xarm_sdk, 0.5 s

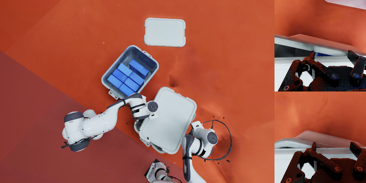R 475 -285 279, -1 0 -100, -98 -19 1, 88. L 395 107 280, 0 0 -100, 98 19 0, 88. Camera 310 164 1394, 13 10 -99, 63 -77 0
right.set_servo_cartesian([475.5, -284.6, 279.5, 179.6, -0.1, -79.0])
right.set_gripper_position(850)
left.set_servo_cartesian([395.1, 106.8, 279.6, -179.9, 0.1, 101.1])
left.set_gripper_position(850)

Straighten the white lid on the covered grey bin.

right.set_servo_cartesian([425.1, -274.0, 281.1, 180.0, 0.0, -88.7])
left.set_servo_cartesian([416.0, 117.6, 280.2, -180.1, 0.3, 90.9])
left.set_gripper_position(847)
